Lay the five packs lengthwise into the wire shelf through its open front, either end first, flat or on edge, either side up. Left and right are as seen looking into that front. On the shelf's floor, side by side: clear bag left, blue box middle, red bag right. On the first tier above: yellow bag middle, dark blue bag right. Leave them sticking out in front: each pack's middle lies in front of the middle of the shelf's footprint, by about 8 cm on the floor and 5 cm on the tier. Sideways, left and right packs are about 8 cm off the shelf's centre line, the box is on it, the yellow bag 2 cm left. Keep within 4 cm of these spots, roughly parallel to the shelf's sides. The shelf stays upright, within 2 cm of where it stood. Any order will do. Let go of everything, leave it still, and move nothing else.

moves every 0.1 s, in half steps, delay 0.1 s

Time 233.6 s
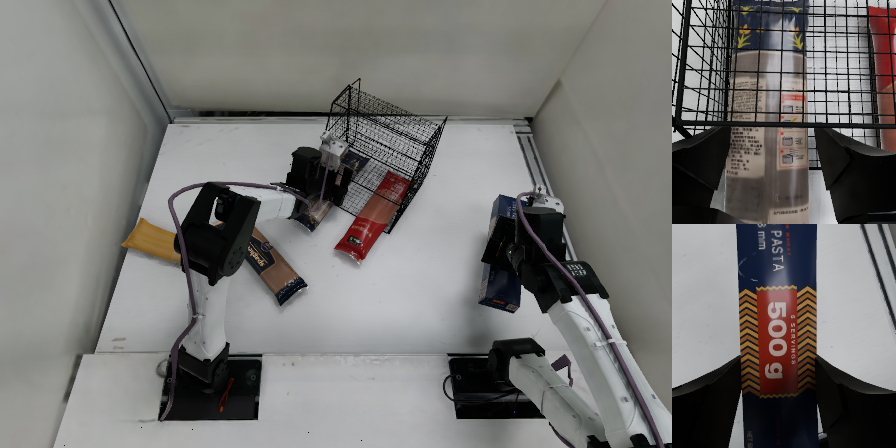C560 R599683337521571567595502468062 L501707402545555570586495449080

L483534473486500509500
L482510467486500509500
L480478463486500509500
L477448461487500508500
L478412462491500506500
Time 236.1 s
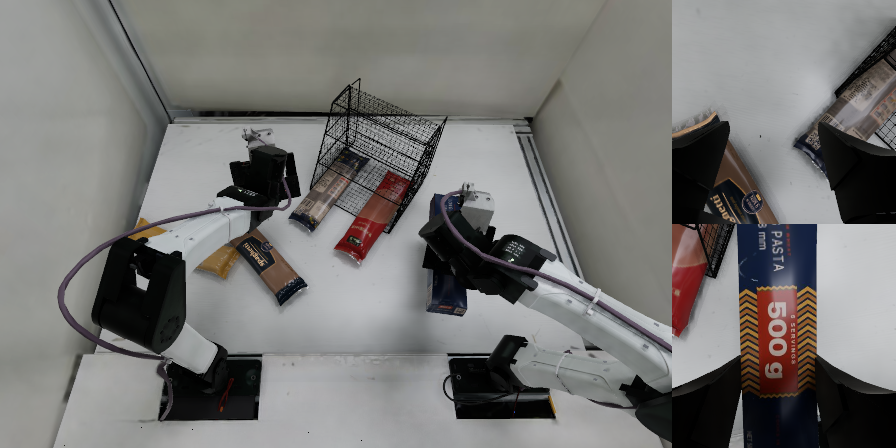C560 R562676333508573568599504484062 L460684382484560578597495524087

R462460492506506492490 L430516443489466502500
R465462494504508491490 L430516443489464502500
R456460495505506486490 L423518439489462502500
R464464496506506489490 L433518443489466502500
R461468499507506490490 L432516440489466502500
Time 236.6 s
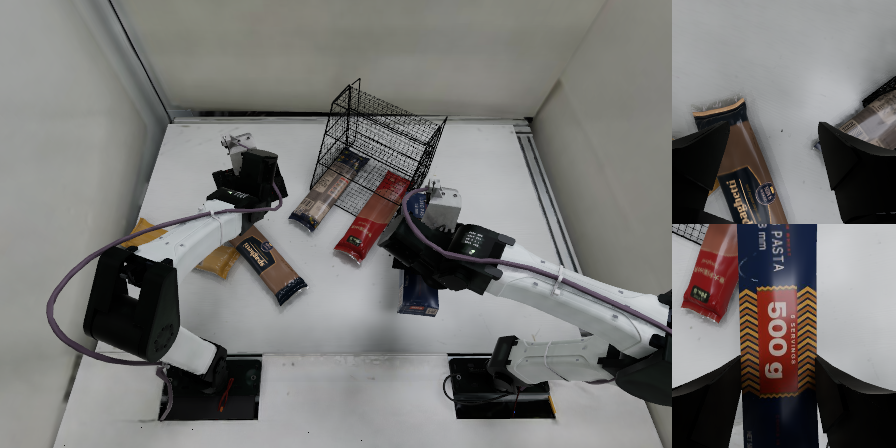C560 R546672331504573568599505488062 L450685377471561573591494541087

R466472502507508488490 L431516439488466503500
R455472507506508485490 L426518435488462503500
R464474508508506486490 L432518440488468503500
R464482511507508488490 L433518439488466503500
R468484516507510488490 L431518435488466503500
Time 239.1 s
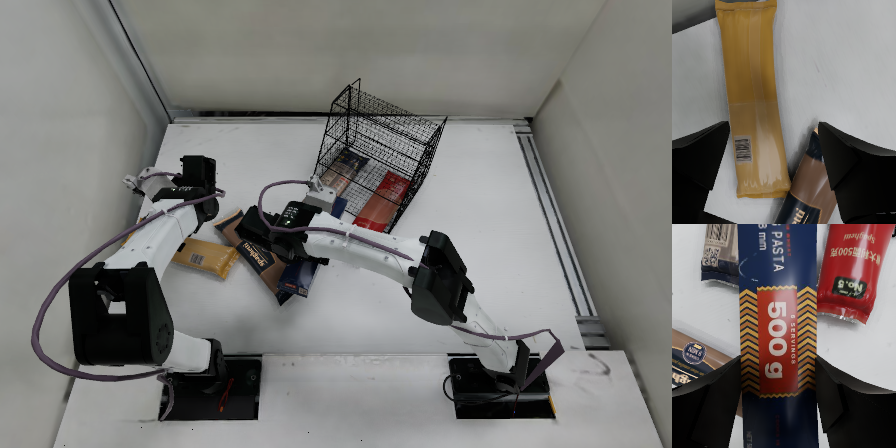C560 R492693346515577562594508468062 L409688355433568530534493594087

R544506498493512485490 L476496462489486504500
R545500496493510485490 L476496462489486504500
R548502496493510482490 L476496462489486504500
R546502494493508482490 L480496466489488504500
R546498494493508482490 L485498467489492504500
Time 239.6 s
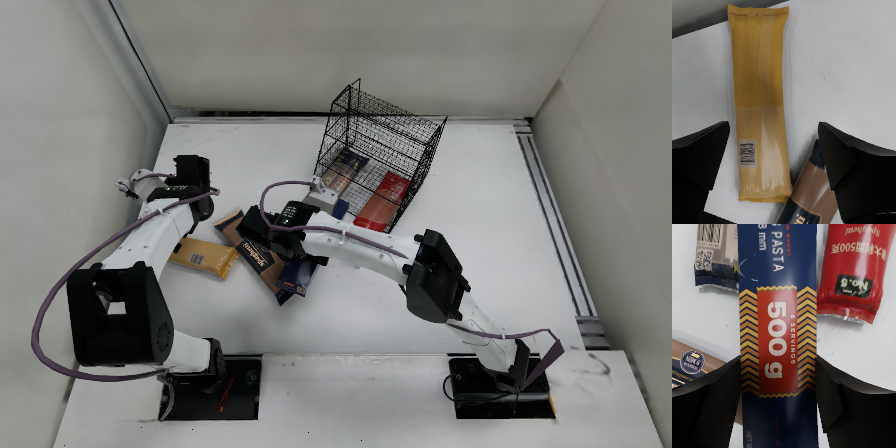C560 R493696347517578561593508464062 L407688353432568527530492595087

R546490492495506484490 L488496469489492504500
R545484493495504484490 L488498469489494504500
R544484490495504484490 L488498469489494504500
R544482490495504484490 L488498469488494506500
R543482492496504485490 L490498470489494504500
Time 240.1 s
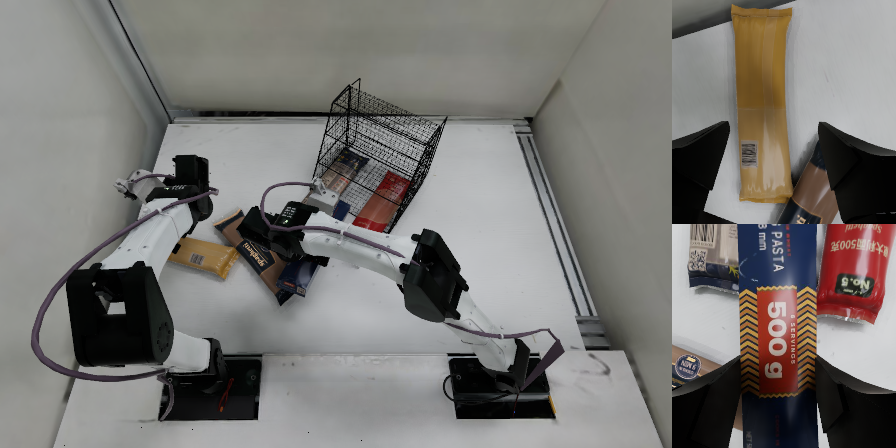C560 R493697348518578560592508462062 L406688353431568525528493596087

R539484491496502485490 L494498478492496504500
R534484490496502485490 L496496485
R527484490497500488490 L498496493
R520486493499500492490 L498496499
R516496495499500492490 L500496503
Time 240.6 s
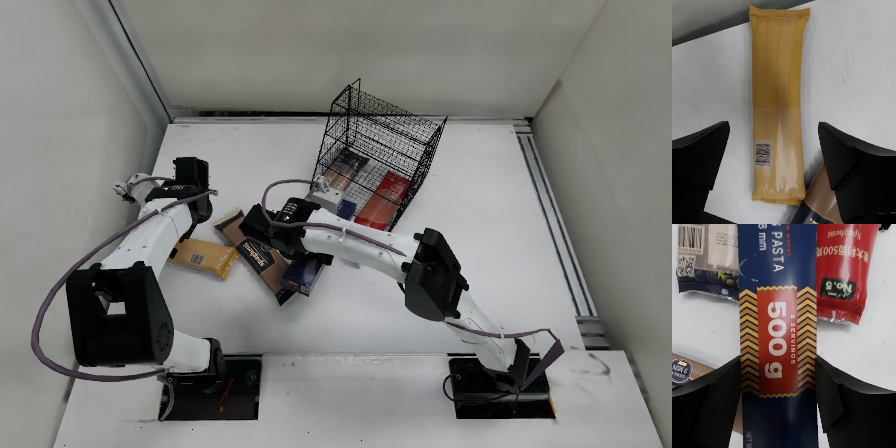C560 R496696347522578558592504461062 L405688349429568520526499596087

R514498495500500493490 L500496503
R508498499 L502496504
R504498501 L502496504
hold
hold
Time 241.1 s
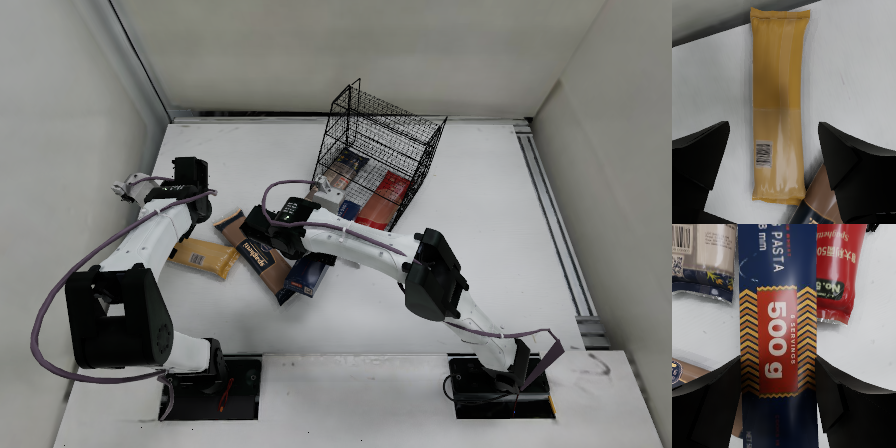C560 R498695346524578557592501460062 L405688349429568521526498596087

hold
R500506517503502500490 L498530503502500501500
R498512533506508499490 L495560504502500504500
R500518547506510499490 L493588502
R502526561507514498490 L492614494496500505500
R508536556505512494490 L492604497496500505500
R519544559504512491490 L493592500
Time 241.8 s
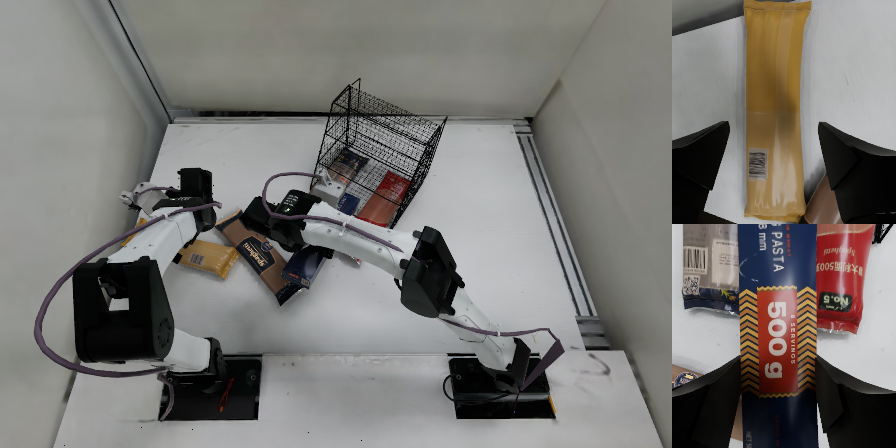C560 R497695352525577559590504457062 L405697350428566522526496597087

R525544561503512490490 L494582501
R531540573504512491490 L494572498
R536538586508512493490 L495568494
R546536593509508492490 L494558491
R549534596509506492490 L496552489494502501500
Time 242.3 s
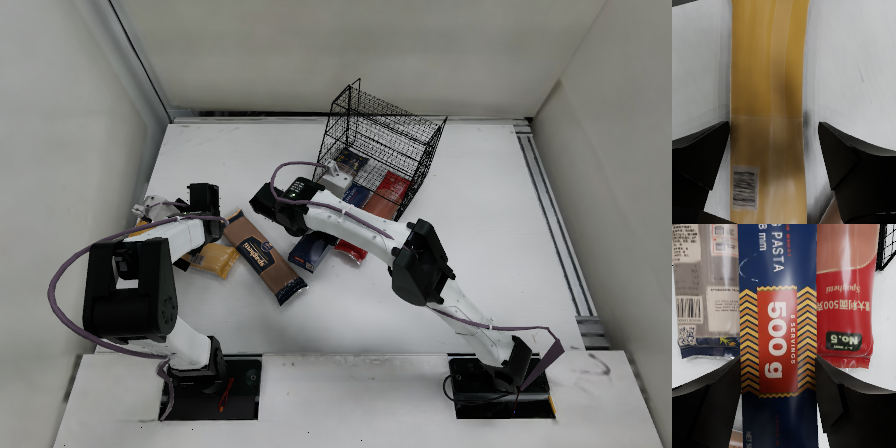C560 R502700363532575558586503449062 L404708351428565523525494597087

R532532571507500490490 L496546485492502501500
R533536564506498489490 L499542482489502502500
R532540561504494488490 L500540480489502502500
R534546562501494488490 L499538477489502502460
R530540564502494491490 L499536477489502502460
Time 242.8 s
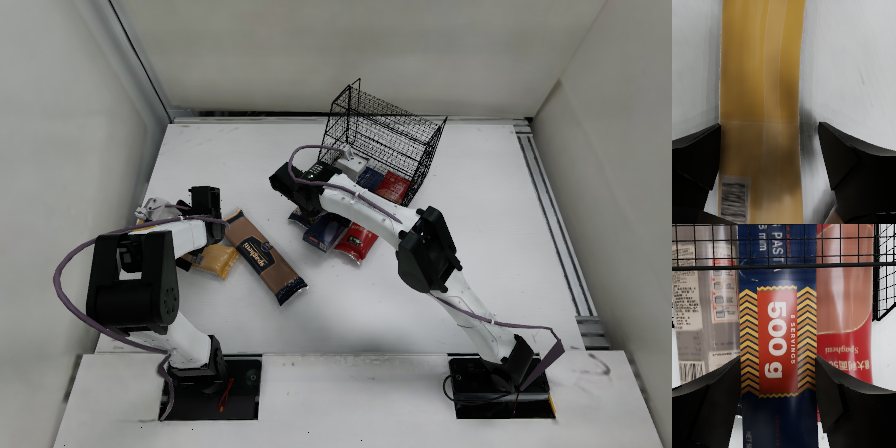C560 R511701376537571560584502446062 L403711352427564523525493597083

R529536561504496495490 L501534481490502500460
R526542556504496495490 L503534485491504498460
R516554536502496494490 L503532485491504498460
R503552522502494497490 L503532485491504498460
R495554516504494498490 L505532484492504497490
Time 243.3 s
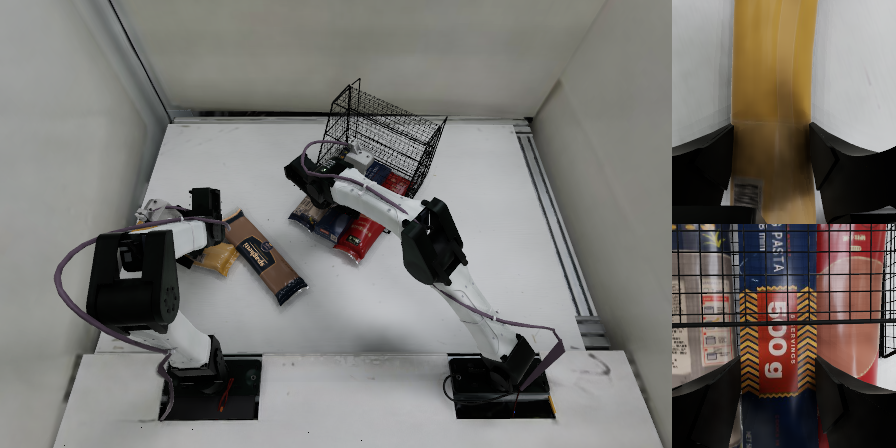C560 R517706384538570560584500446062 L403711351426564523525494597065

R495558514 L505534484492504497490
R493546510499496502517 L505516484492502497490
R491540506496496502517 L507498483491502496490
R492540504496496502516 L507470483489502494490
R496542499492496501500 L507440483489502494490
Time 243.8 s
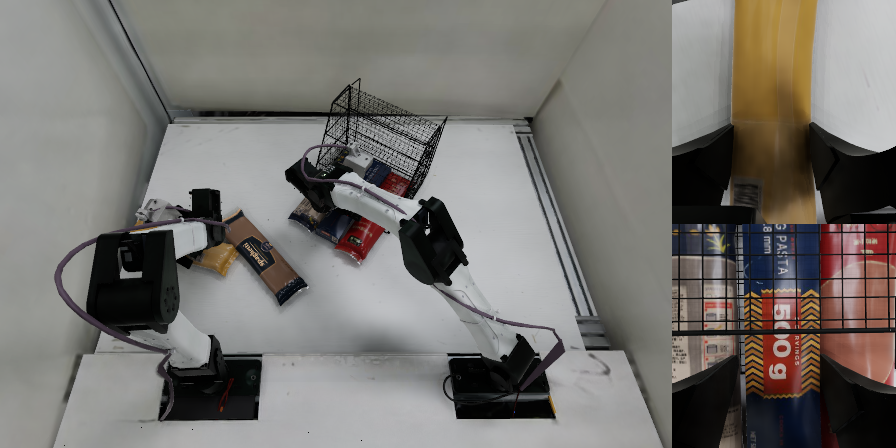C560 R517708387539566564585502447077 L403711352425562523525494597065

R496546495489496502500 L508424486492502494490
R496548492486496502500 L505400494
R497548490486496502500 L500380507
R496544489488496503500 L497362515510498503490
R494542488488496503500 L494378515512498504490
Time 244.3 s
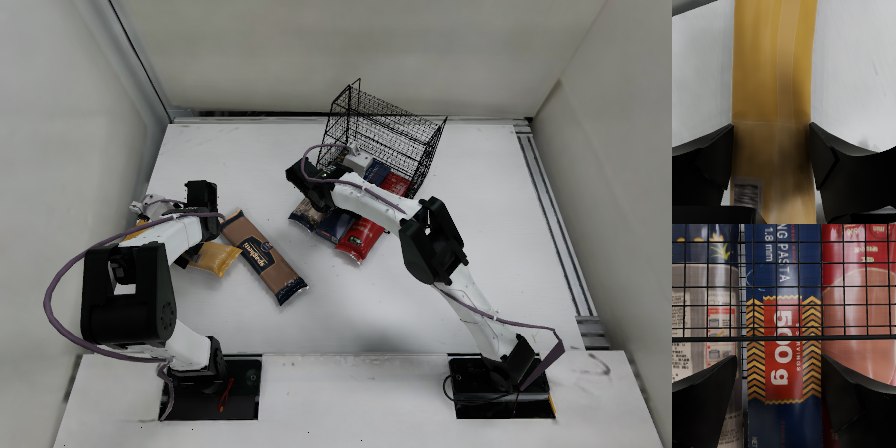C560 R517708388539565565585502447078 L404703348429568519527502596065

R489516484489498502500 L507372510511506506490
R489482482492498501500 L520366503508516506490
R488446479494500501500 L535384503506526505490
R488414476 L547402510509534504490
R489394474 L554430515510538503490
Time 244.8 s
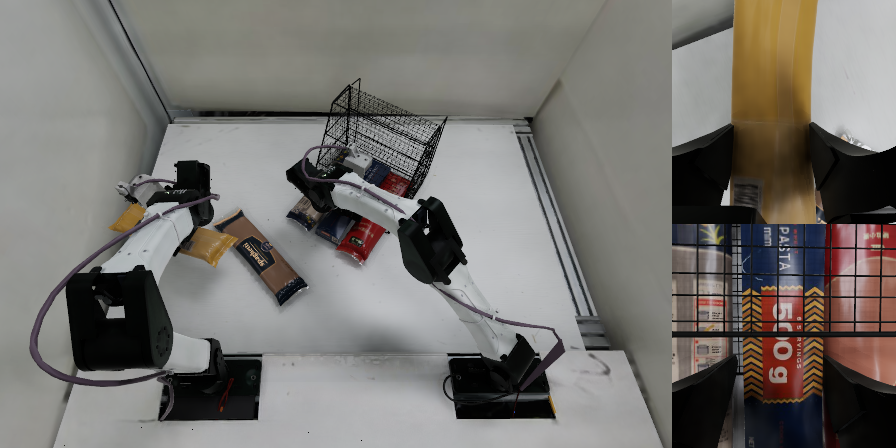C560 R516709386537569562585501448078 L406687349430567524532501595065

R500404450501498498500 L555450513508540503490
R509424424 L553460512508540503490
R520434403498494496500 L553464509508542503490
R512426429504496501500 L538464513510530503490
R513414435510496507500 L539460518515530503490
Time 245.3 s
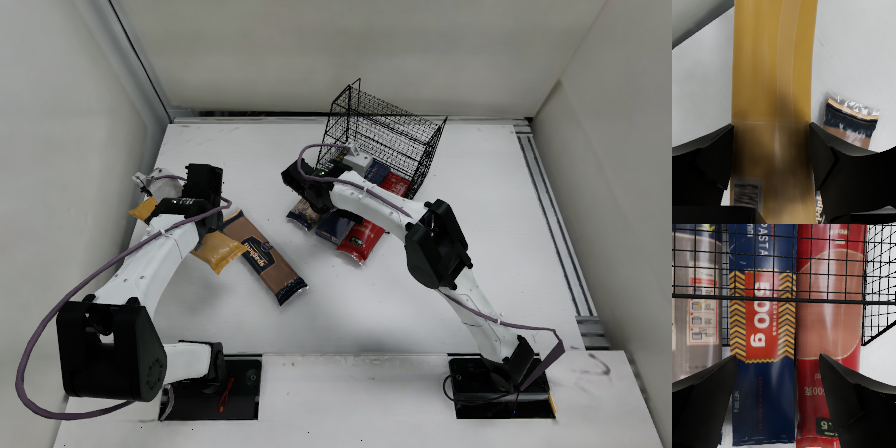C560 R517701377538570560587495450078 L416684348437569537553502585065

R517422436512496511500 L543460522516532502490
R530436418510496507500 L552462521517536500490
R516438437511496508500 L543460522517530500490
R512432447515496513509 L544458525518530499490
R522436449514496515509 L545458526518532499490
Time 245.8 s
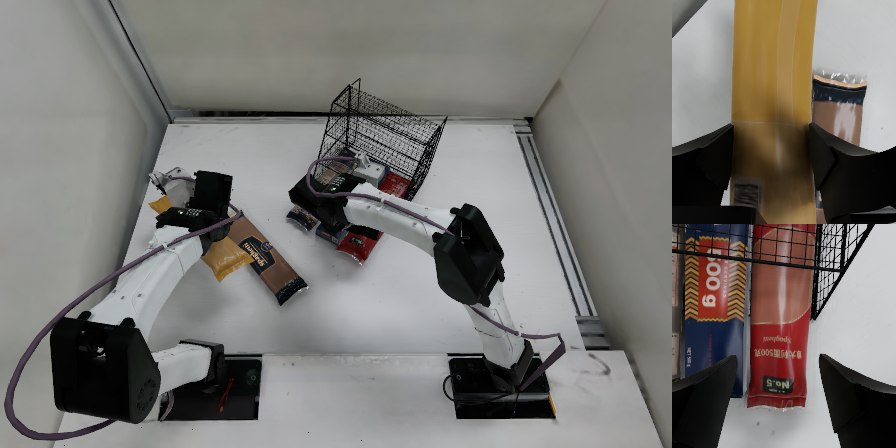C560 R523694363536571561589493455079 L423684348445569547567503574065

R546444437510496510507 L554460525518536499490
R533442452510496510500 L547460524518530499490
R531440458511494513500 L548458526521532498490
R535446459511492513500 L550456527521534498490
R558456445506490509500 L557456527520538497490
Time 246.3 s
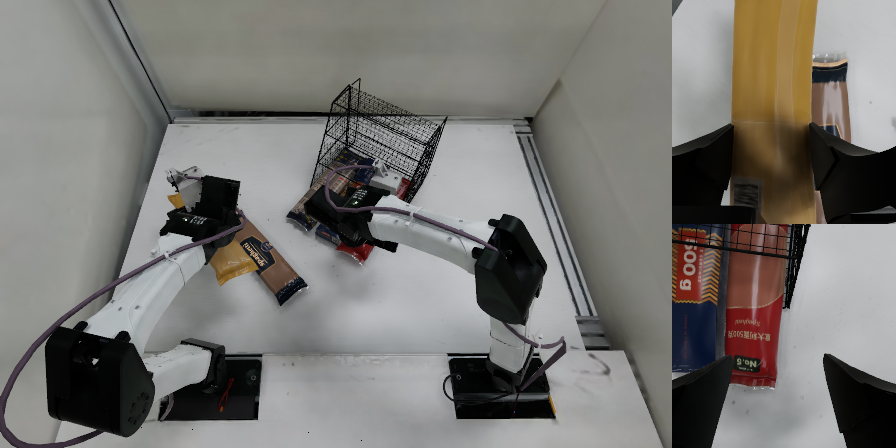C560 R531689354532570563590497457087 L430684349454570555578504562065

R542454456507492508500 L550454527521532495490
R540450462508490509500 L552452531522532494490
R543454462507490508500 L554454528522534494490
R562464449502488504500 L561454528522538494490
R547462460502490504500 L554454528522532494490
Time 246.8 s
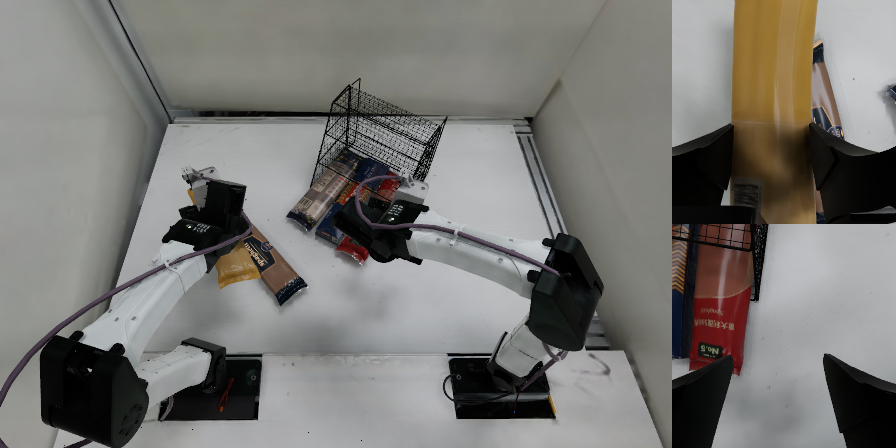C560 R542685345528571564592498461087 L436683349464570561588504547065

R547458463505490506500 L556452529523532492490
R551464461505488504500 L559450531523534492490
R570472449500488500500 L567448530523540492490
R554470460502490501500 L559448531524534491490
R554466463503490502500 L560448529524534491490
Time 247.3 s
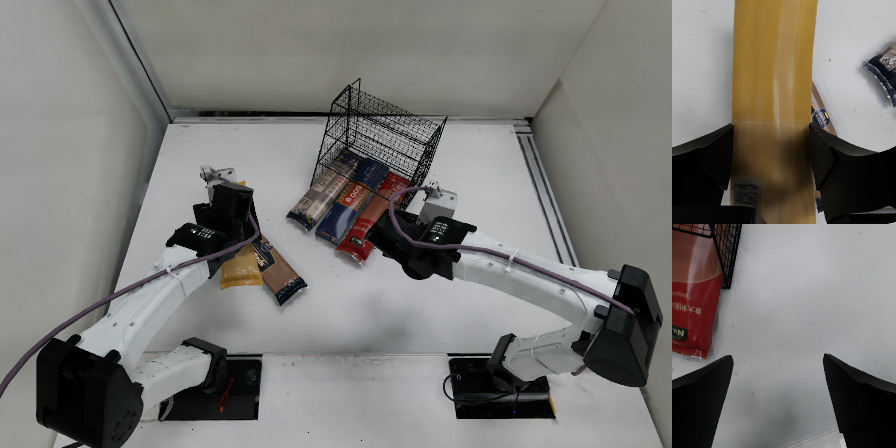C560 R552681337522572566595501468087 L444684349476572566595504530065

R564472457500490500500 L562448531524536491490
R579476446498490496500 L570446529524540491490
R564474457500492497500 L563444529526534489490
R564474457498492496500 L575442530525542486490
R569480454496492495500 L585442530525548486490
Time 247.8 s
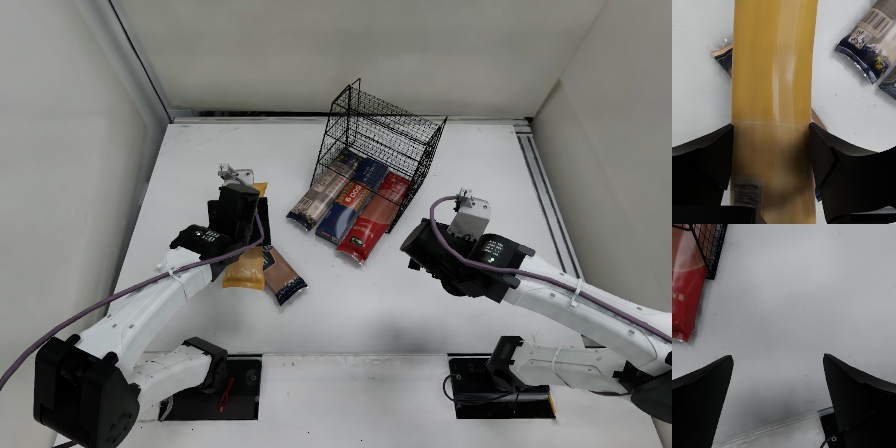C560 R562676330515572568596505474087 L451684350488572568599503513065

R559490464495494494500 L575442530525542486490
R542490474496496495500 L586440531525548486490
R521494488499498494500 L593438532526552485490
R510500493498498493500 L605436533525560483490
R509498494 L617434534525566483490
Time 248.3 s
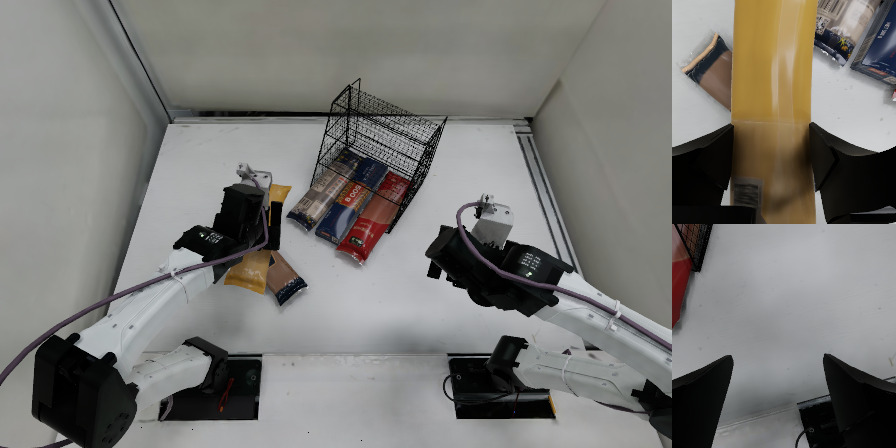C560 R569674325513573567597504476087 L460684350505573568600501491065

R508496496 L616434535526566482490
R507496498 L612424537527560480490
R504494498 L605414540531552478490
R503494500 L587406544532540477490
R502494501 L580408544534530478490
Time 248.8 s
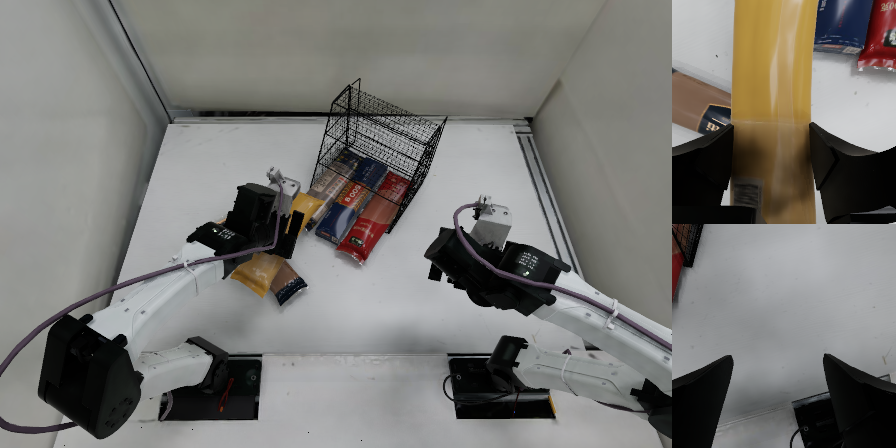C560 R570675325515574566597501477087 L471687349525576560593499463065

R500494503 L575412540531524478490
R500494503 L573416539531520478490
R499494504 L572418538531520478490
R499494504 L569418538531518478490
R499496504 L568416540532516477490
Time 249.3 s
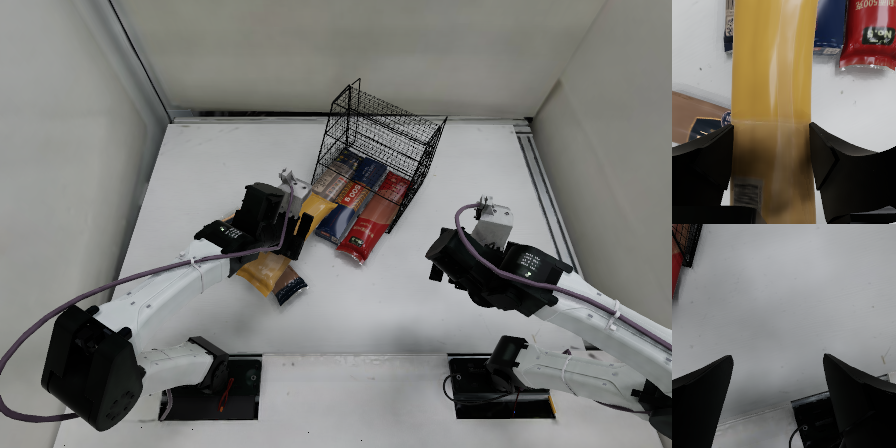C560 R571675324515574566597501477087 L476687348530576558590499456065

R498496503 L569420538529516477490
R498496503 L563420539529514477490
R498496503 L556418539529512477490
R499496504 L552416538529512477490
R500496503 L550414537529510477490
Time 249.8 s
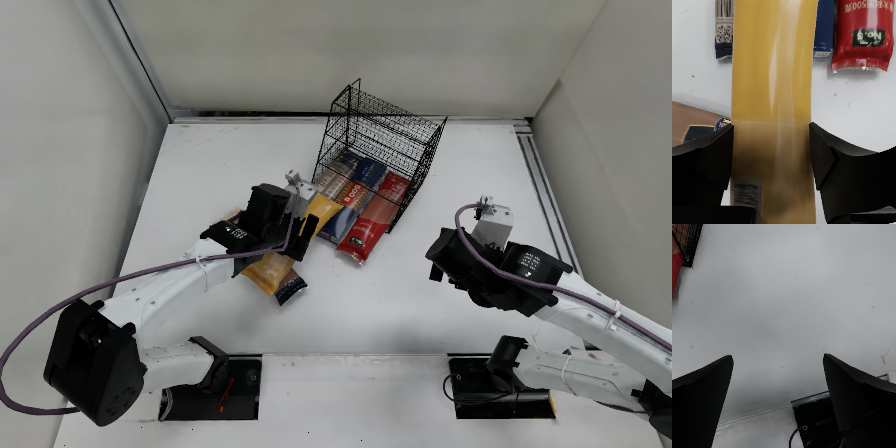C560 R571675324515573566597501477087 L479688349532575558588499453065

R499496504 L550416537529510477490
R498496503 L550416537528512479490
R499496502 L546418536528510479490
R497498500 L538426533524508481490
L524448525519504484490
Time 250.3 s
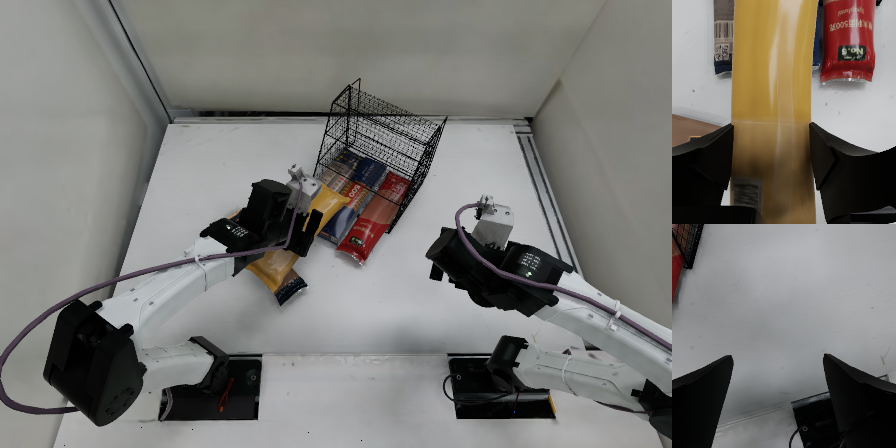C560 R571674325515573567597501477087 L483683351537571560587497450065

L511470513512502491490
L504486505505500496490
hold
hold
hold
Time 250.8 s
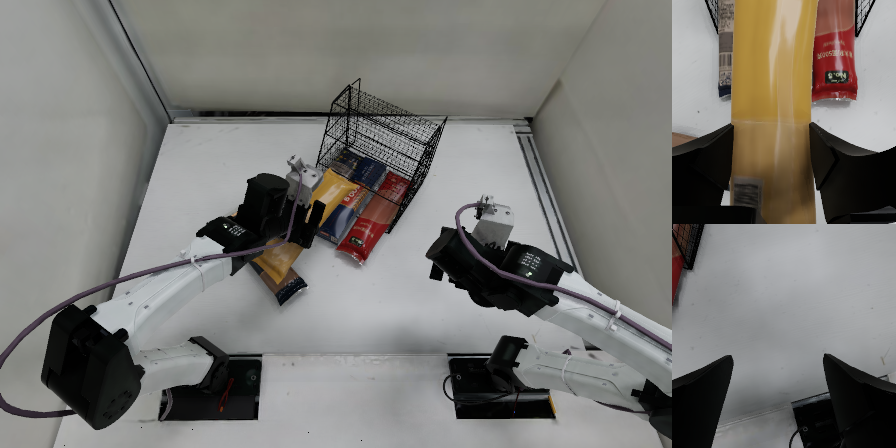C560 R571674325515573567597501477087 L485677353542564564586496449065

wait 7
L508508516
L517512530
L530518550
L541524562
L547526572500498500490
L551522580
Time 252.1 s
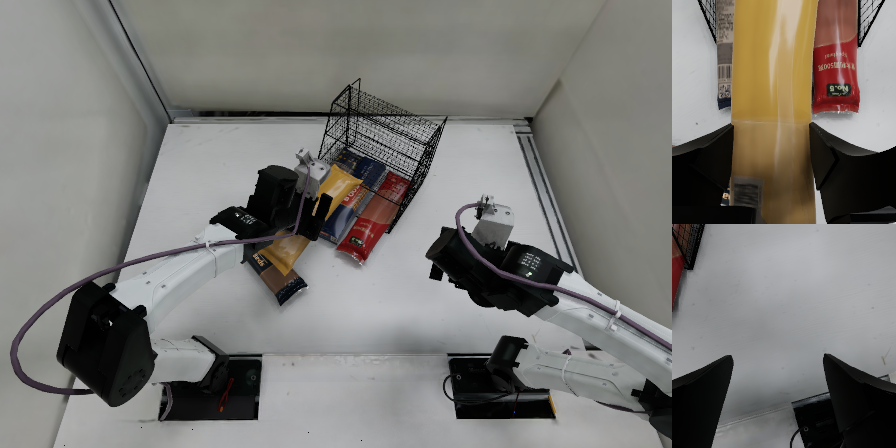C560 R571674325515573567597502476087 L489680360541566563586496449065

L554516585
L555514588
L542510568
L541510565
L541512565
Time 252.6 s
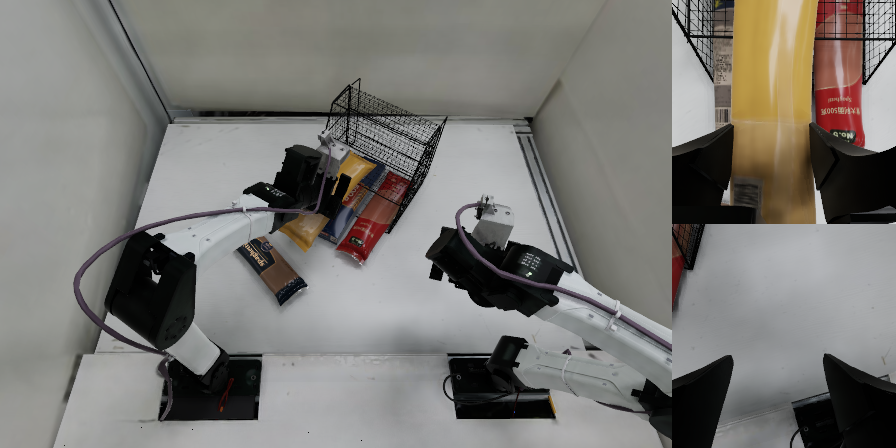C560 R571674325515573567597502476087 L499682374541565564586496449065

L539512558
L541516562497498500490
L541520562495498504490
L533518549493498502490
L531522545493498502490
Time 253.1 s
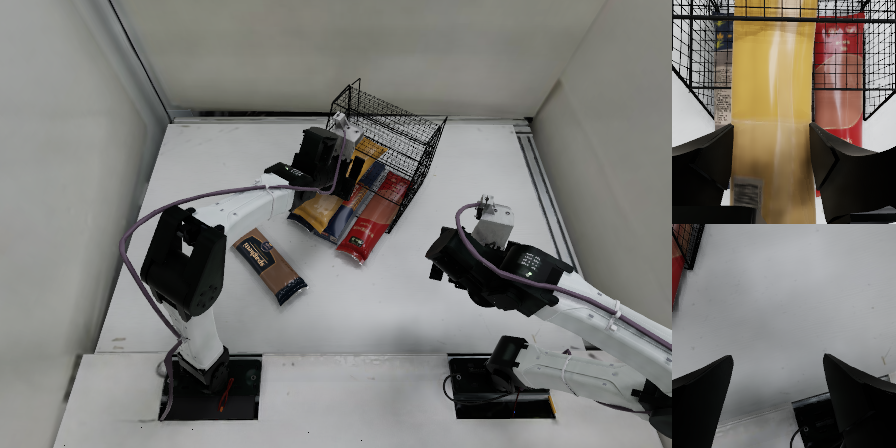C560 R571674325515573567597501476087 L507682388542563565586496449065

L524530535491498506490
L524536535491498506490
L524542535492498504490
L514554518492498504490
L506562505492498504490
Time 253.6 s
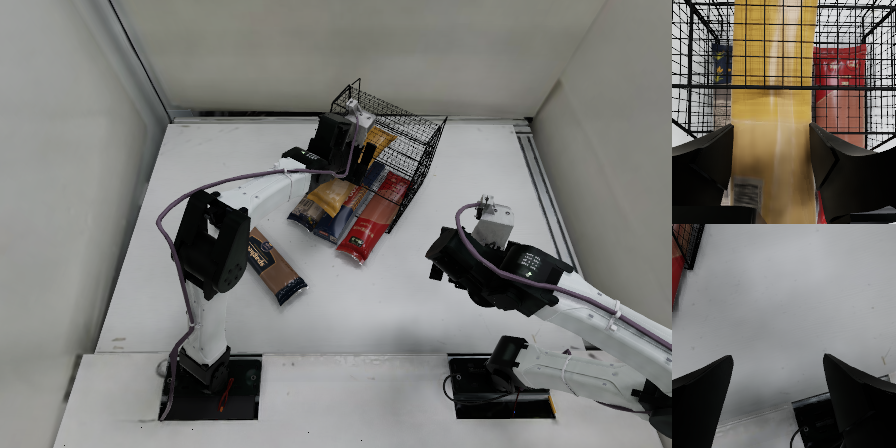C560 R571674325515573567597501476087 L513684398542563565586496449065

L500564497493498502490
L500562497
L500550497497498500521
L498548493496498502521
L496546489493498502520
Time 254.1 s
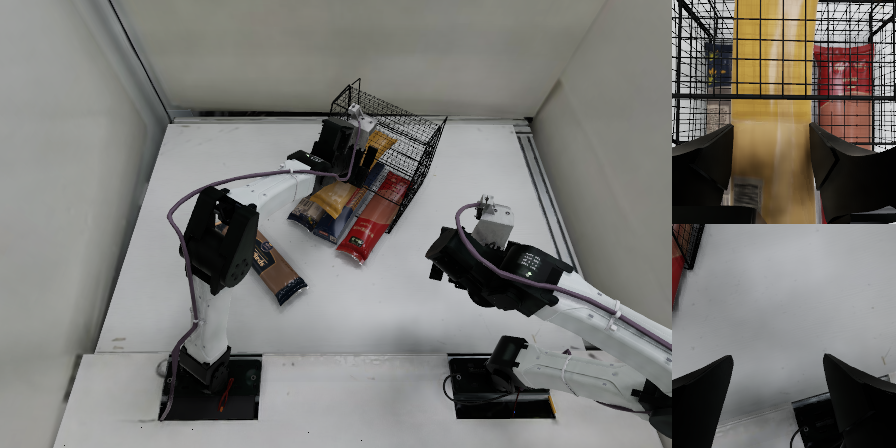C560 R571674325515573567597501476087 L514687400542562566586496449073

L488560479487498508500
L482576467479500512500
L480582463475500514500
L478582462475500514500
L476556458476500512500
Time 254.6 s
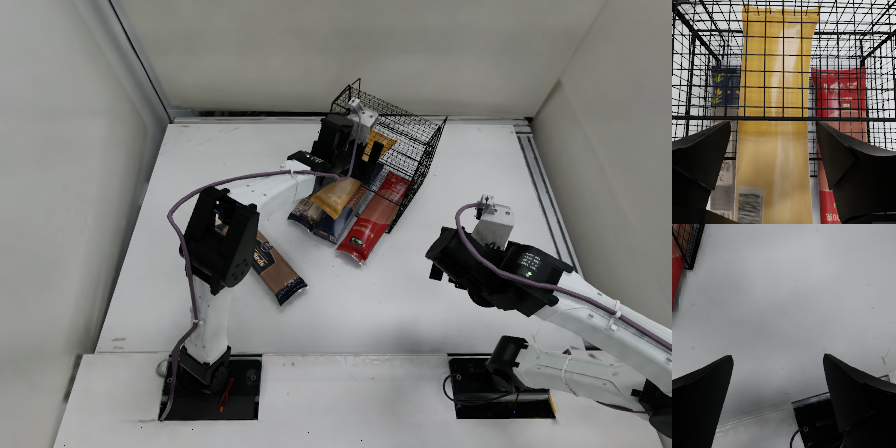C560 R571674325515573567597501476087 L516685402544556570586496449084

L476524458479500512500
L475462459487500508500
L474410458492500504500
L463376443495496504500
L455346440500492500500
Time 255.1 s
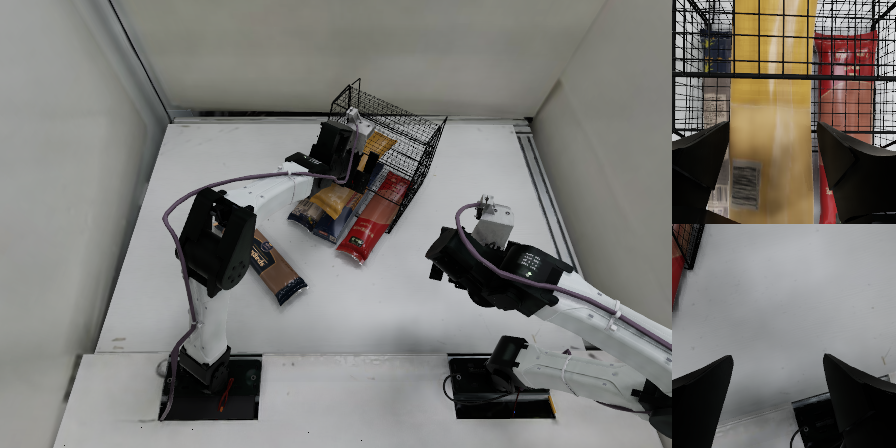C560 R571674325515573567597501476087 L512688395540566563586496449084

L466370455504492498500
L457412451504484498500
L446460445500478500500
L431496432495472504500
L443504446495476504500
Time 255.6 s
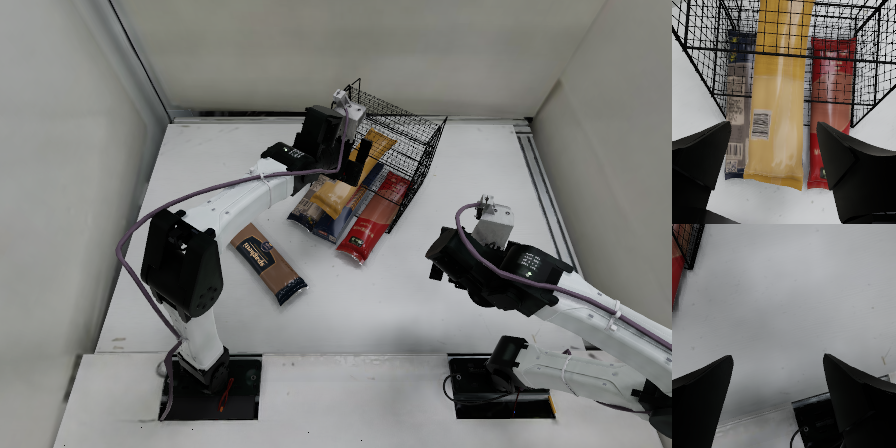C560 R571674325515573567597501476087 L505670386537564568589496455084

L442496450499472502500
L440492451501470498500
L429500441500466500500
L422498440501460498500
L422494445504452498500
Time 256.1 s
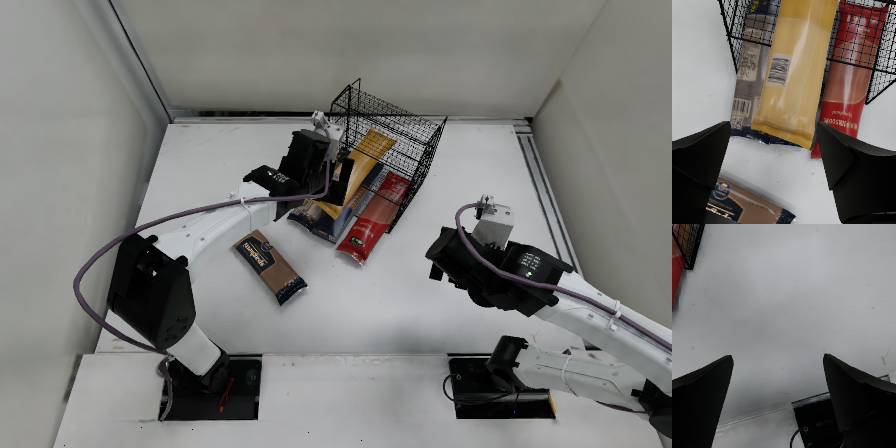C560 R571674325515573567597501476087 L494673374524567570595497470084

L436500458503460500500
L436510463500456500500
L432520465499452502500
L422530460496444502500
L418532457496440502500
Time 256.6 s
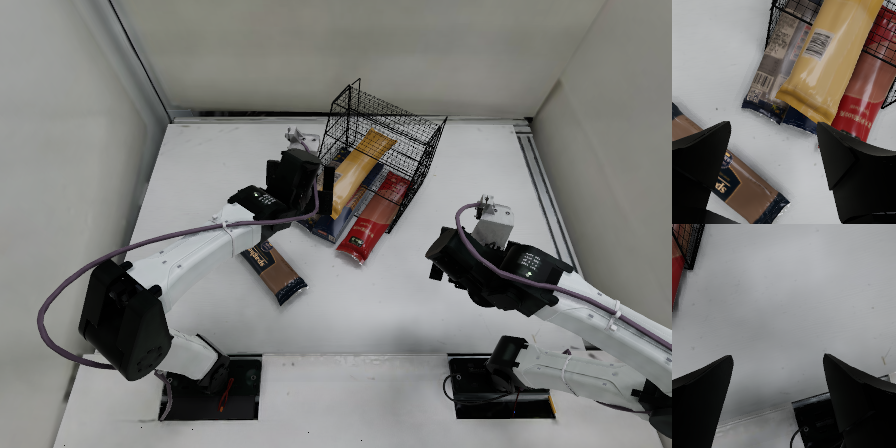C560 R571674325515573567597501476087 L483674367508565575600496493084

L418528460498438503500
L416528458498438503500
L415530457496438505500
L413532456496438505500
L411532452496438505500
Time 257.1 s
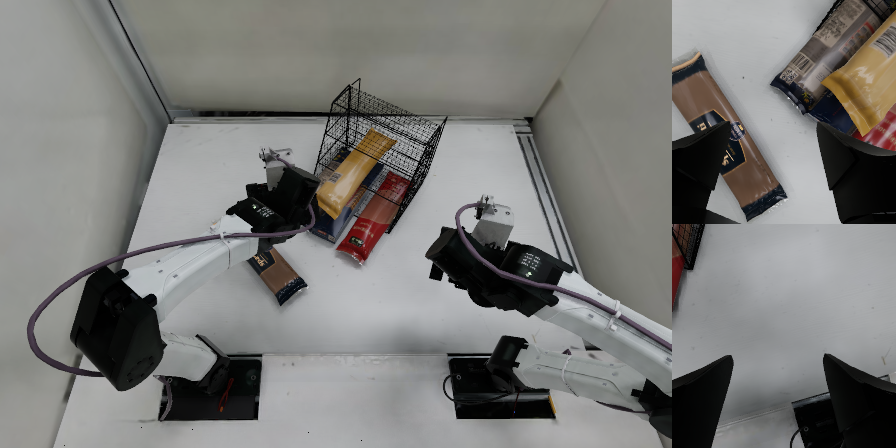C560 R571674325515573567597501476087 L472679360485567573597495525084

L413530453496440505500
L427522461497452508500
L432516465497456508500
L435516467497460508500
L437518468496462509500
